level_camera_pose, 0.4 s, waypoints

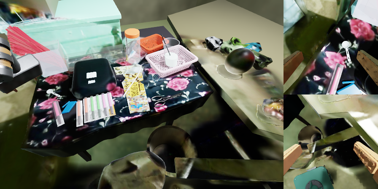R 473 383 109, 10 87 48, 94 8 -34, 72. L -478 397 391, -47 82 34, 59 0 81, 72. Base. Head 0 52. Camera 545, 0 77 64, 100 0 0
R618596277510587548594508466072 L381599348453582534559500581072 B500500500 E500500

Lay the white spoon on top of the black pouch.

B519494501
